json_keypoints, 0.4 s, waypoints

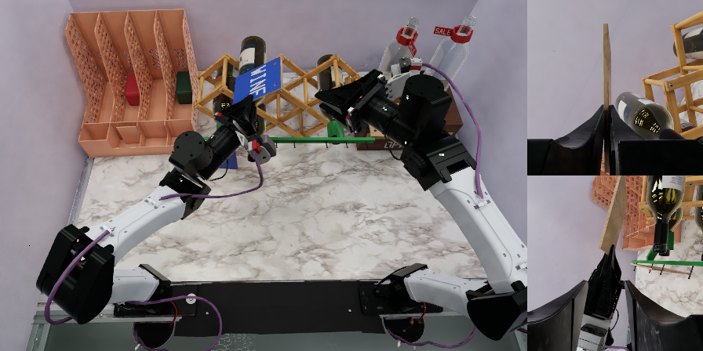R 315 -88 388, 77 61 -17, 8 -36 -93, 35. L 357 63 335, 70 -67 24, -18 -49 -85, 4. Camera -170 42 941, 49 -1 -87, -1 -100 0
{"right": {"points": [222.7, -161.6, 408.1, 313.2, -78.3, 413.6, 317.8, -97.9, 362.7]}, "left": {"points": [273.2, 144.2, 306.2, 355.0, 57.5, 324.7, 359.2, 69.2, 345.2]}}

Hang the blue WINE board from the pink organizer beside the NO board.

{"right": {"points": [224.9, -161.0, 410.4, 315.8, -78.7, 419.9, 321.6, -97.1, 369.3]}, "left": {"points": [265.0, 104.9, 326.2, 335.2, 12.4, 358.0, 332.8, 19.2, 376.6]}}
